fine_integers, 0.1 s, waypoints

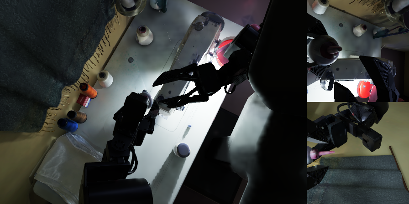R 228 24 408, 71 69 12, 70 -71 -2, 45. L 260 48 315, 10 -67 -73, -99 -10 -4, 47. Camera 179 149 1000, 8 -16 -98, -88 -47 0
22752,2434,40831,-16498,-6520,-18403,4499,26022,4794,31475,18876,-17295,7794,4696

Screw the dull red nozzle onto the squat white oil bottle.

22642,2138,41422,-16457,-6629,-18514,4558,26010,4802,31454,18744,-17324,7825,163
